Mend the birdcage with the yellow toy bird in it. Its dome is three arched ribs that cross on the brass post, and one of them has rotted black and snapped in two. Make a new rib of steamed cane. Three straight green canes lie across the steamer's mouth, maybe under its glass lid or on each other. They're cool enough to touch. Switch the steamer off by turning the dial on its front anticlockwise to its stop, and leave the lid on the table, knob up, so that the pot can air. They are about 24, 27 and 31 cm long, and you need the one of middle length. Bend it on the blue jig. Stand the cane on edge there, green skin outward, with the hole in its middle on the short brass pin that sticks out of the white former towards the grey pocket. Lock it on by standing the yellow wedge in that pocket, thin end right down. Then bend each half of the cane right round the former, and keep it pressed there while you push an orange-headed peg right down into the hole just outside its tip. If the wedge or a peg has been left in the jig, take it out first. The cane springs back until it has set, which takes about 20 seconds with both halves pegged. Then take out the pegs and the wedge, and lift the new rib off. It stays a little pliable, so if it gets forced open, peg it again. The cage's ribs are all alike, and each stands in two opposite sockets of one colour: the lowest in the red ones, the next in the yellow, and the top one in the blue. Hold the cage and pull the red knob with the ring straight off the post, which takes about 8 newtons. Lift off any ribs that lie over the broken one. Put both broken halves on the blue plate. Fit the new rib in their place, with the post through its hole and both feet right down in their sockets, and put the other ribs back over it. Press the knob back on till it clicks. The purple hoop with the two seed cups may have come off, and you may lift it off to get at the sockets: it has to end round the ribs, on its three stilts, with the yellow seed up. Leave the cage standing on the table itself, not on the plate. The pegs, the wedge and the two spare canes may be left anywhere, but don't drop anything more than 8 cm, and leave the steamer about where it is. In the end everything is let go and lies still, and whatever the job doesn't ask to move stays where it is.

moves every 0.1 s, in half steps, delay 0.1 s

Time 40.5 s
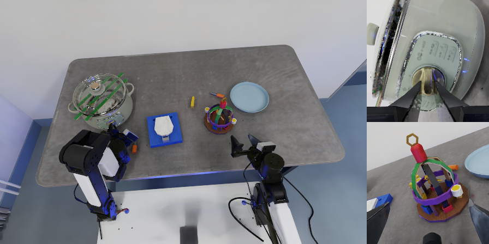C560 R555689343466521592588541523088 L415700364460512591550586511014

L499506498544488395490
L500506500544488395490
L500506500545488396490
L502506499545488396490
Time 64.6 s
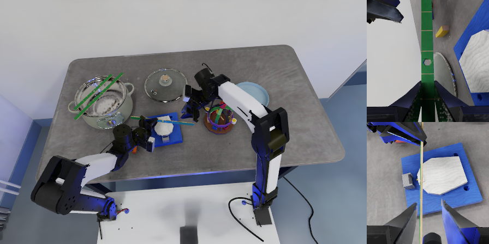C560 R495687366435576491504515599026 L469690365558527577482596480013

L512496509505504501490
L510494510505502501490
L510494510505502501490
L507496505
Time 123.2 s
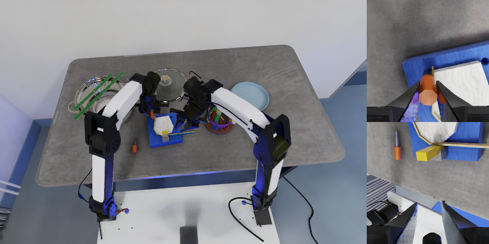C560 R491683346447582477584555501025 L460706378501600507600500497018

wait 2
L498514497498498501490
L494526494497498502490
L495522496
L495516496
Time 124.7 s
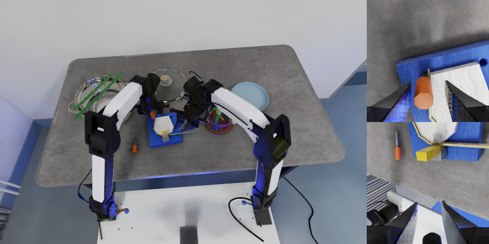C560 R491683346447582477584555501025 L461708378504600507600496496038

L475460484502498508493
L468424468502496508493
L454430448507496508495
L446462437509494508500
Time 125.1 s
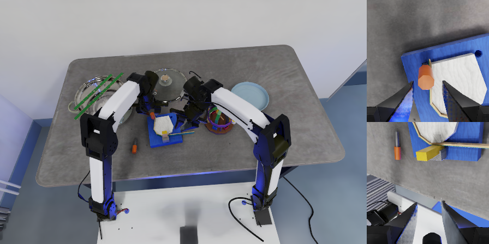C560 R491683346447582477584555501025 L459699373505599509600496496031

L441488437510494510500
L442498443514494508500
L443506445516494507500
L442512446516494507500
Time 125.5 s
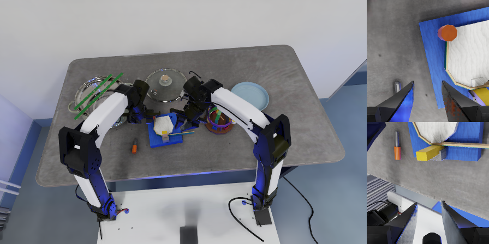C560 R491683346447582477584555501025 L451700360504599514600496498031

L457504469514496508500
L460510474514496508500
L461520467511496507500
L457522465509494508500
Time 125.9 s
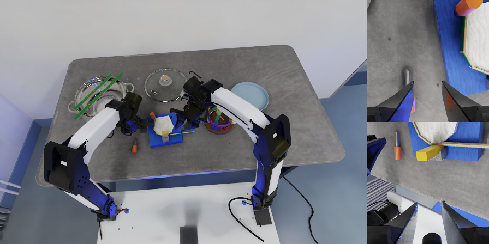C560 R491683346447582477584555501025 L446704352504598519600496499031

L463516475511494507500
L468510484509496508500
L473510490507496508500
L476512495507496508500
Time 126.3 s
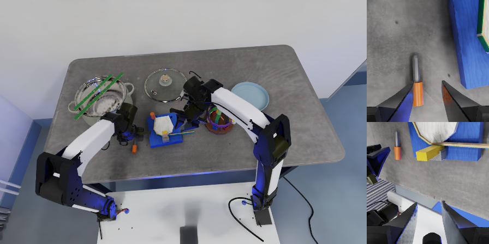C560 R491683346447582477584555501025 L443708348504597523600496500031

L478512498505496509500
L478508501505496509500
L478508501505496509500
L477510497505496509500
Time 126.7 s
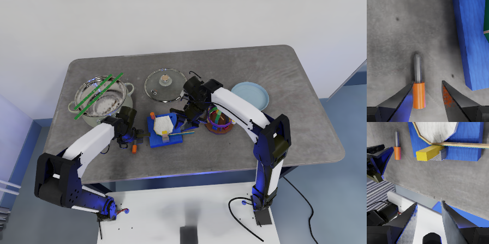C560 R491683346447582477584555501025 L442711347504597524600496501031

L478508498505498509500
L479502500504498507500
L480498502502496508500
L482496501502496508500
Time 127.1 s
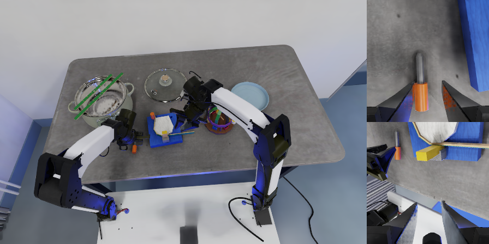C560 R491683346447582477584555501025 L441713347504597525600496501031

L484496500502496508500
L484496500502496508500
L484496500502496508500
L483496498502496508500
L483496498502496508500
L488494500501498506500
L488494500
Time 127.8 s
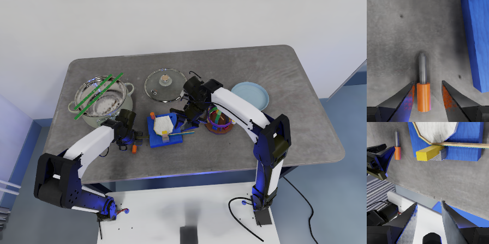C560 R491683346447582477584555501025 L440713347503597525600497501031

L488496500
L488496500
L488496500
L488496500
L490496499
L488496500
L492496498
L493496499
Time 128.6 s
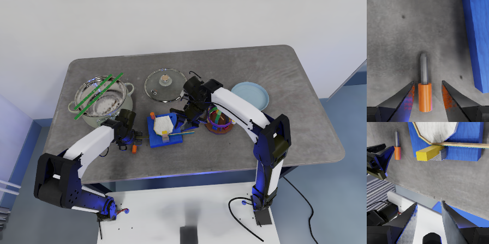C560 R491683346447582477584555501025 L440713347502597526600498501031

L493496499
L493496499
L493496499
L493496499
L495498499
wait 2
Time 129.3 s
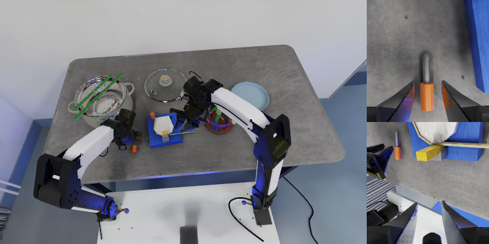C560 R491683346447582477584555501025 L439712347500597526600499502031

hold
L498520504
L496540509500498500500
L496552514
L500550516
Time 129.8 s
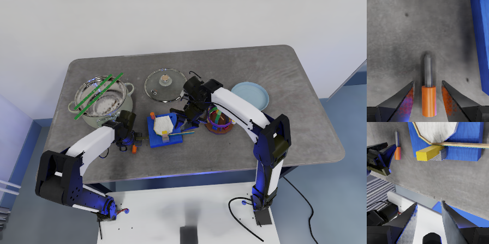C560 R491683346447582477584555501025 L439718347500597525600500503031

L503530514
L502512508
L502502503
hold
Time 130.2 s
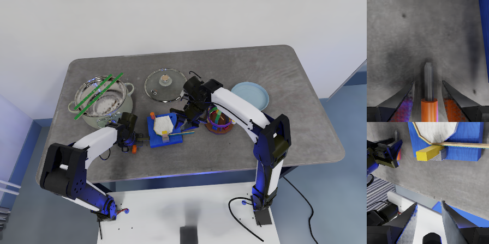C560 R491683346447582477584555501025 L439721349500597526600500503031

R502498487516494496515 L501504502500498500470
R505498476531490489515 L501504502500498500470
R505494472541488488508 L507478501497498499484
R508496477543490487500 L514454497496498498492
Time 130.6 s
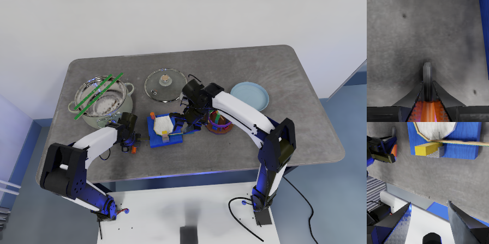C560 R492683342452587487586550513040 L439720349499597525600500503010

R510498481543490487500 L539452487485494490492
R509498483543490487500 L558464476472488484492
R509496483543490487500 L573478467465484479492
R511496482543490487500 L574480465463482480492
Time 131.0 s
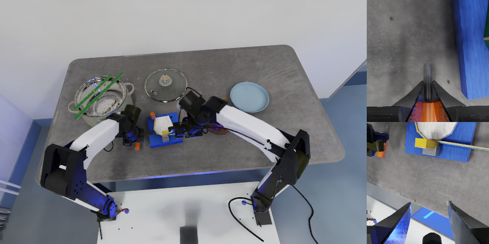C560 R494682336459591506588537531040 L448712348506599515599492508010

R505496493527494491500 L547490473474486487492
R505496493527496491500 L548488475474486487492
R506496487534494490500 L559484474469486486492
R505494488528494493500 L550488479476490486492
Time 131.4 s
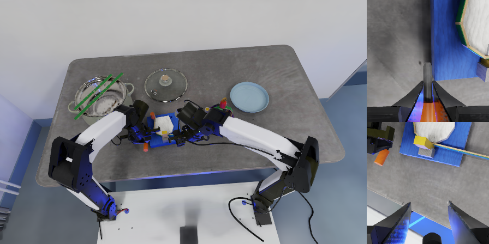C560 R496682333465591521588525541040 L458708344514599500597486518010

R505492493530496492500 L550488474474488487492
R506494487536494491500 L558482472469484486492
R506494490527494494500 L549486477476488486492
R505490493528496493500 L548486475474488487492
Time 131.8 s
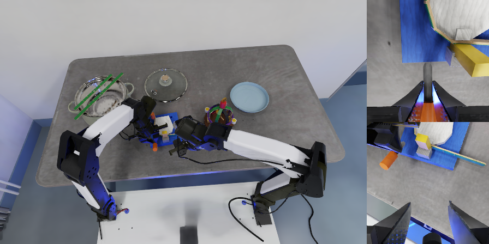C560 R497681329467588535586513550040 L468705341524596487594480527010

R506492487535494489500 L559482474469486486492
R506492490527496494500 L550486479474490487492
R507490492528496493500 L550486474471488486492
R506490487534494492500 L560482473469486486492
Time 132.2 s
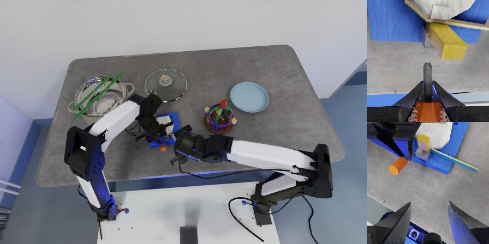C560 R498681326470583548584500554040 L476702338532592477591478536010

R506492490528496493500 L549486477474490487492
R504492495527498494500 L544486477475490489492
R503490494527496494500 L544486480475488489492
R504492491527496494500 L549484477474488487492
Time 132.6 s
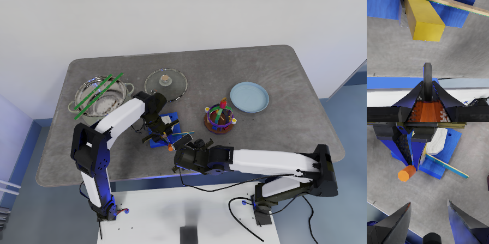C560 R499680323472575559581485557040 L485699335541585467586476545010

R503492498517498497500 L531490482480492493492
R500496504512500500500 L526492485483494494492
R499498507510500501500 L526494485484494496492
R497498506507500501500 L528492484483494494492
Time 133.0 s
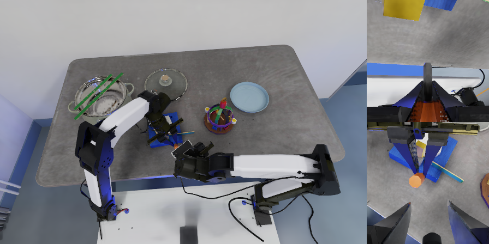C560 R500681323472571564580480557040 L490697333547580462583476551010

R497498506507500501500 L523494487485494495492
R497498506507500501500 L518494487486496496492
R499500505507500501500 L519496489488496495492
R499500505 L521496488488496495492
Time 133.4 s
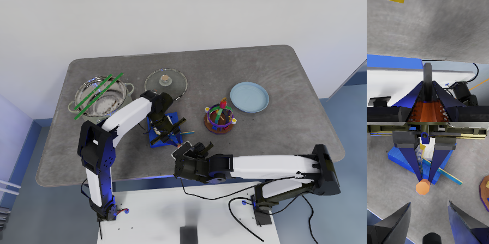C560 R499681323472570566579478557040 L494696332550577459581476554010

R499500505504502500500 L519496489486496496492
R499496505 L516498491489496497492
R499496505 L508500491492498498492
R498496504 L505500493495500499492
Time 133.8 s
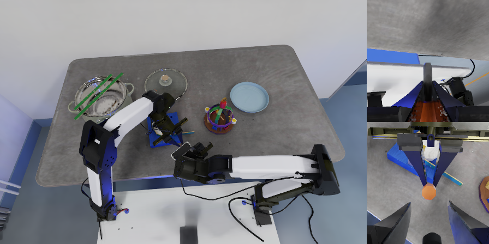C560 R499681323472570566579477557040 L496695331552574457579477556010

R498496504 L505500493
R499496503 L503500494
R500494504 L504500495
R500496504 L504500495
R499496503 L504500495
R499494503 L503500494
R500496504 L503500494
R500496504 L503500494
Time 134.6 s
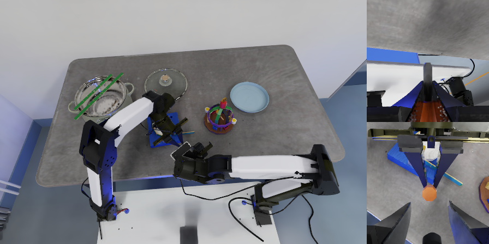C560 R499681323472569566579477557040 L496695331552574457579477556010

R500496504 L503502494
R499496503 L503502494
R499496503 L502502496
R500496504 L502500496
R500496504 L502500496
R500496504 L502500496
R499496503 L502500496
R499496503 L501502495
R499496503 L501502495
hold
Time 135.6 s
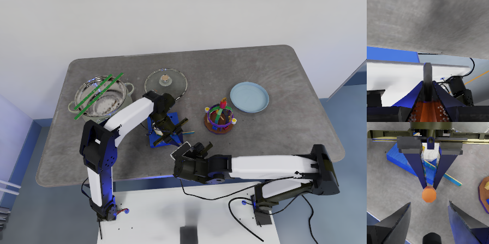C560 R499681323473569567579477557040 L496695331552573457579477556010

hold
hold
hold
hold
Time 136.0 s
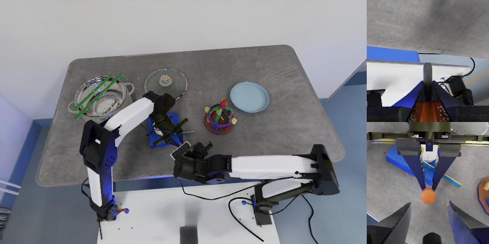C560 R499681324473569567579476556040 L496695331552573456579477556010

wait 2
R495514512503500501500
R491526524
R486534531504500500500
R483532530
R487520517
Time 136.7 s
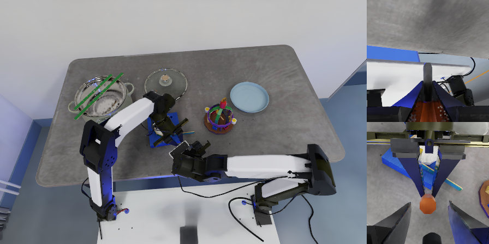C560 R497686329473567570580475555040 L496695331552573456579477556010

R493508504
R497502499499498503460
R499504498498498501460
R499502498498498501475
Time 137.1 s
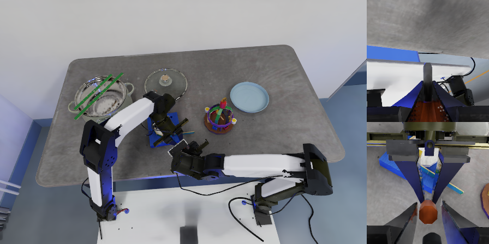C560 R496687330473566570580475555018 L496695331552573456579477556010

R502502499498500501483
R501502497498500501483
R501502497498500501483
L500500500498500501518
L500500500498500501518
L500500500500500500513
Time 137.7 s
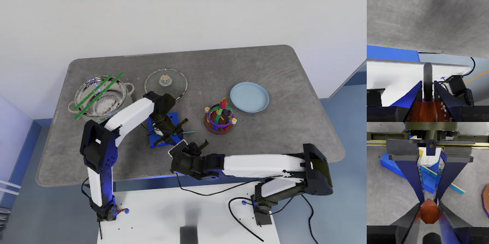C560 R496688330473566570580475555018 L496695330552573455579478557025

hold
hold
hold
hold
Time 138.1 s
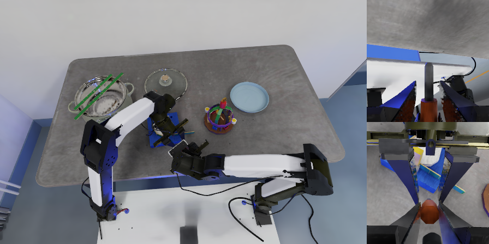C560 R496688329472567569580476555018 L496696330552573455579478557026

L486478515
L468456529
L461454532
R505504518490504499490 L447474528508498502500
R512506533483508498490 L435488528518496504500
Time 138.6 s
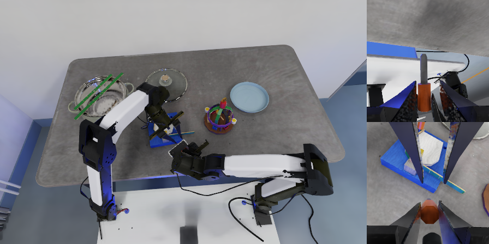C560 R497688330472568568580477555018 L491688336553573457578476558026

R514510540477512497490 L426488535528494505500
R508510523485506497490 L453490527523496503500
R508512523483506498490 L453492527523498503500
R511510531478508498490 L443492533524496502500
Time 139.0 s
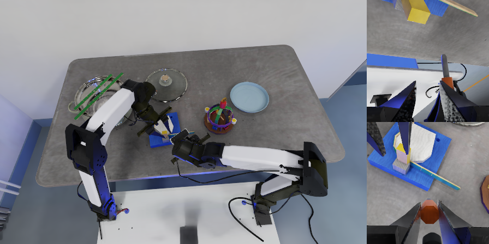C560 R499689336477576561583483553018 L481686341554578469577470557026

R514512540476510498490 L425486543530494504500
R510510522482506496490 L452492529523498503500
R509512520482506496490 L453492527523498503500
R510512529480508497490 L443490533525496504500
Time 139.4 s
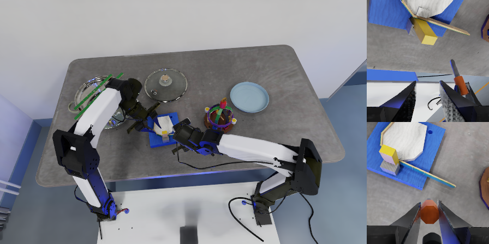C560 R501690342481583552587489549018 L470685346554582481575464556026

R516512539476510498490 L425486543530494504500
R509510525483504498490 L451492528523498503500
R510510522482504496490 L453492527523498503500
R509512527479506496490 L445488533527496503500
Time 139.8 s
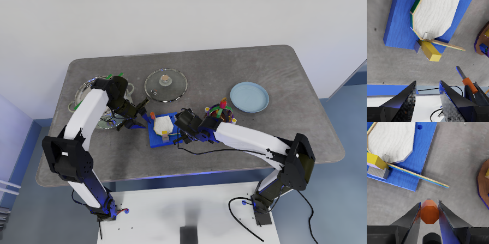C560 R503692348485589543590494544018 L460683351553584494573457553026

R512512533477508497490 L435486539528494505500
R510512522483506498490 L451488530523498503500
R509520516485504497490 L475494517514500504500
R506528515487502498490 L491496508508502502500
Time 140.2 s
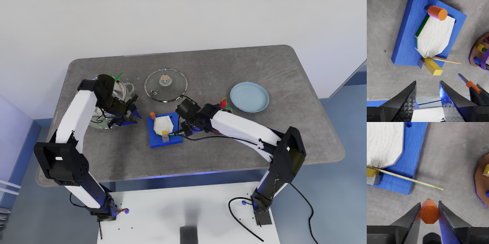C560 R505693354488593533592498538018 L451681356552585506572452551026

R504530511489502497490 L496496505505502501500
R502526508 L496498505
R499522503 L496498505
R497520502 L496498505
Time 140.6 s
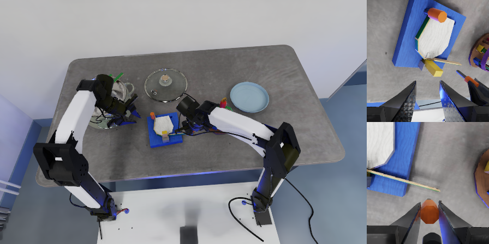C560 R506698355490595529593499537018 L451681356552585506572452550026

R497520502 L496496505
R497520502 L496496505
R497520502 L498498504
R498516504 L498498504
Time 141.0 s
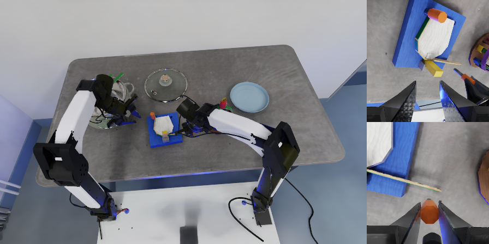C560 R506701355490595529593499537018 L451681357552585507572452550026

R498510504 L498496504
R497506502 L497496502
R498504501 L497498502
R498504501 L497498502
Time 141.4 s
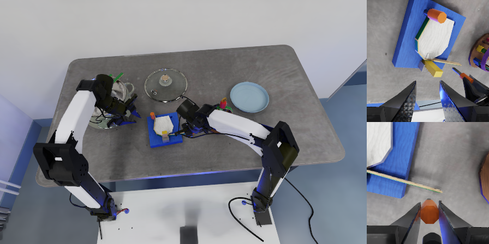C560 R506702355490595529593499537018 L451681357552585507572451549026

R498504501 L497498502
R498504501 L498496504
R498504501 L498498504
R499504503 L498498504
R498504501
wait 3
R496502525
R492500546503498501490
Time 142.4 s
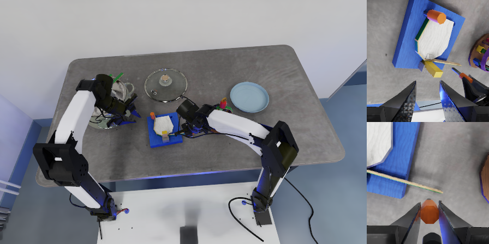C560 R505702356489595529593499538018 L451681357552585508572451549026

R491500558
R489498557503498501490
R482498557
R478498554503500501490
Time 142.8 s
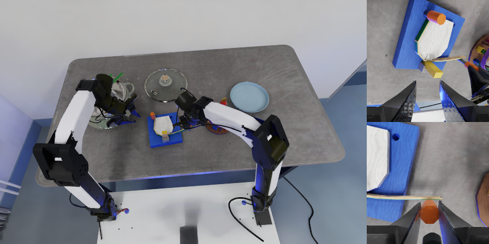C560 R502702367488595530593499538018 L451681357552585508572451549026

R472496548
R468492546
R460488539
R455488535501498502490
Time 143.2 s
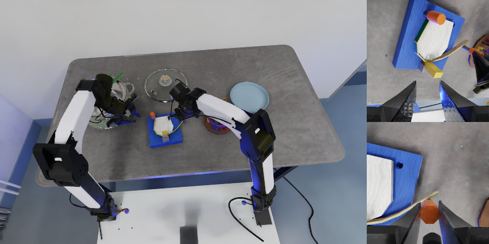C560 R496701376488594531593499537018 L451681357552585508572451549026

R459490528
R456492520
R460496514
R460498511
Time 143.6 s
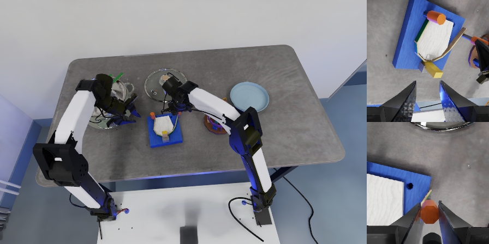C560 R490700381489594531592498539018 L451681357552585508572451549026

R465498506
R468500504499500503490
R470500501
R477500499
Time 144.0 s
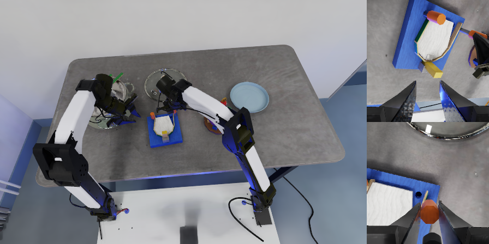C560 R485700383489594531592498539018 L451681357552585508572451549026

R477500497
R476500498
R471500498
R470502496499500503490
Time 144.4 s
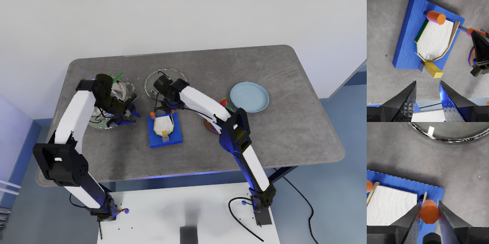C560 R483700383490594532592497538018 L451681357552585508572451549026

R475502496
R480502493
R485502495
R485502495
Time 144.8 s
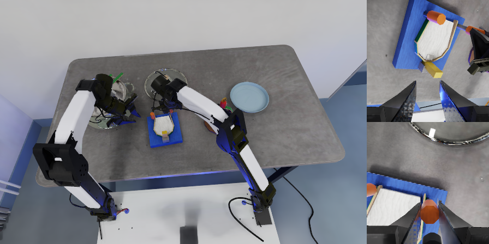C560 R482700383491594532592496538018 L451681357552585508572451549026

R485502495
R485502495
R485502495
R485502495
R485500495
R485502495
R488502495
R488500495
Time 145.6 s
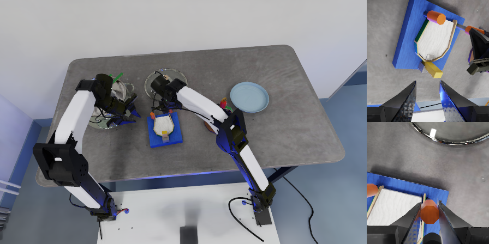C560 R481700383490594532592497538018 L451681357552585508572451549026

R490502494
R490502494
R491500496
R493500495
R493500495
R493500495
R493500495
R493500495
R493500495
R493500495
R493500495
R493500495
